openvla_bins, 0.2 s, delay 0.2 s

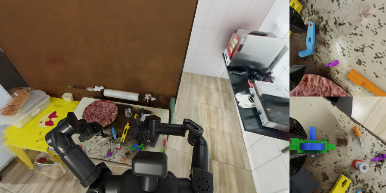R -49 377 1148, -28 74 61, -40 -67 62, 30. L -349 307 1197, 17 34 93, -59 -72 37, 64. Camera 1207, 2 -68 -73

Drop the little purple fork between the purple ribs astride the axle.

128 128 128 128 128 128 75 122 127 133 121 123 122 156
